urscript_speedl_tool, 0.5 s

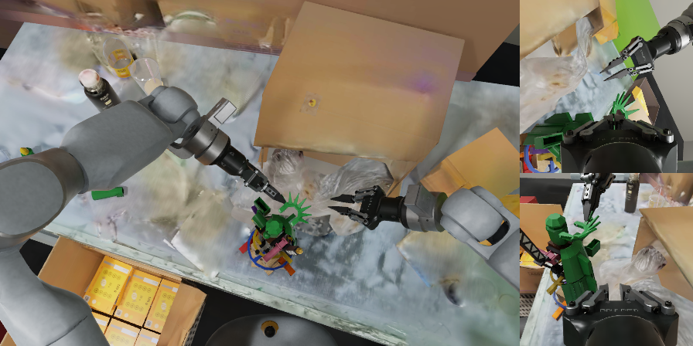R 166 895 253, -71 65 27, 33 -3 94, 17. L 48 841 247, 72 57 -39, 29 -76 -58, 3. Camera 1158, 0 94 34, 100 0 0

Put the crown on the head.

speedl(in_tool([0.000, 0.000, 0.000, 0.00, 0.00, 0.00]), a=5) # right
rq_move(209) # right
speedl(in_tool([-0.010, -0.006, -0.008, 0.01, -0.01, -0.04]), a=5) # left
rq_move(255) # left
